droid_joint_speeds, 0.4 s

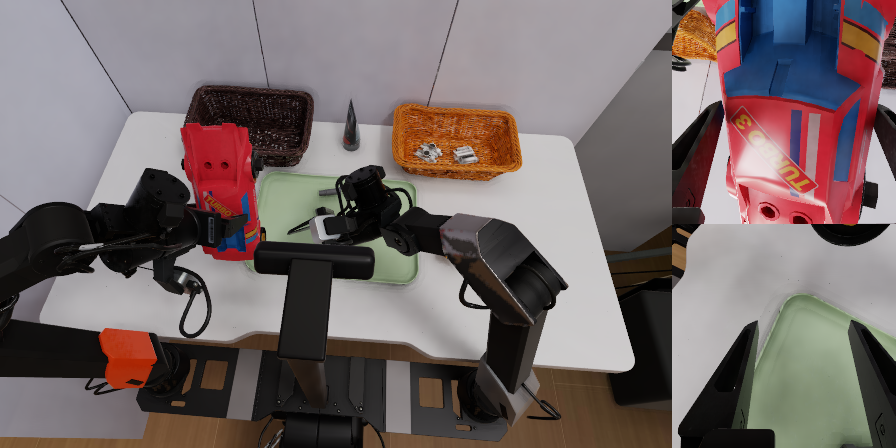R joints 45 109 -63 -8 48 -51, 214 63 123, -18 89 -42, 90 32 30, 53. L joints -55 70 -77 50 25 145, 206 180 244, 68 -29 -67, 22 96 -18, 90. Camera -109 -34 799, 49 3 -87, 8 -100 1

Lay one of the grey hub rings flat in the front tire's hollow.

[-0.05, 0.13, -0.56, 1.07, -0.26, -0.96, 0.43, 0.00, 0.00, 0.00, 0.00, 0.00, 0.00, 0.47]
